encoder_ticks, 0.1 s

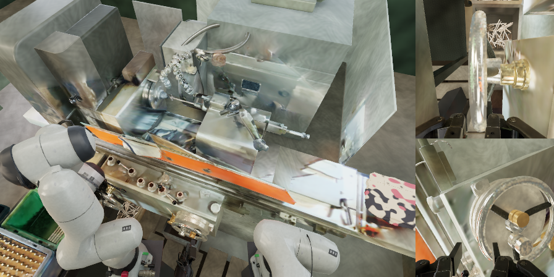R joints -19 -64 141 -128 -18 126 -98, 69 54 -17, 95 -14 -29, -20 45 -87, 44. L joints 19 20 11 -154 -34 167 -6, 298 526 -16, -2 -7 -100, 94 -35 1, 23. Camera -146 -50 1169, 57 2 -82, 2 -100 -2
1835,1324,3653,593,1847,3476,937,44,2264,2271,2177,300,1657,3951,1979,23

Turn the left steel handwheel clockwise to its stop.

1835,1324,3653,593,1847,3476,937,44,2269,2256,2144,270,1627,3962,1985,13
